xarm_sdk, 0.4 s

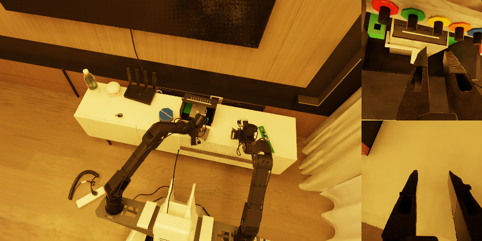R 521 -220 83, 73 31 -61, 29 -95 -14, 28. L 495 32 76, 65 9 -76, -21 97 -7, 14. Camera -202 -51 1320, 49 12 -86, 24 -97 1
right.set_servo_cartesian([521.5, -220.2, 83.4, -166.7, -51.4, 6.3])
right.set_gripper_position(233)
left.set_servo_cartesian([495.2, 32.4, 76.3, -174.8, 40.5, -164.2])
left.set_gripper_position(116)

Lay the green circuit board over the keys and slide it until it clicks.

right.set_servo_cartesian([518.3, -257.7, 74.3, -169.7, -45.6, -7.7])
right.set_gripper_position(245)
left.set_servo_cartesian([488.1, 49.6, 78.1, -160.1, 33.4, -144.4])
left.set_gripper_position(114)
